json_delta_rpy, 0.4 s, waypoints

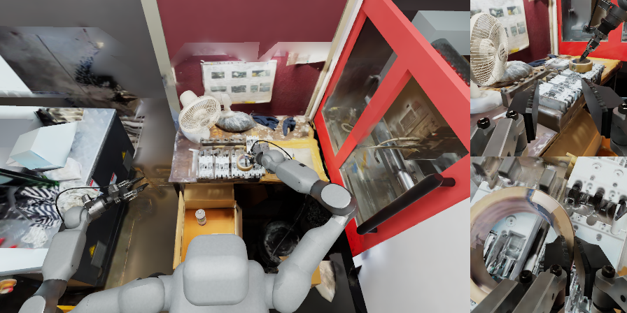R 682 -165 130, 54 19 -82, 34 -94 0, 11. L 458 353 282, 60 -80 -7, -80 -60 0, 37. Camera -83 -27 1283, 56 -3 -83, -2 -100 3

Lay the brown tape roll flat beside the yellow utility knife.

{"right": {"position": {"x": 1.5, "y": 0.1, "z": 54.4}, "rotation": {"roll": 0.2, "pitch": -0.3, "yaw": 0.0}, "grip": 0.00}, "left": {"position": {"x": -0.2, "y": -0.1, "z": 0.0}, "rotation": {"roll": 0.0, "pitch": 0.1, "yaw": 0.0}, "grip": 0.38}}
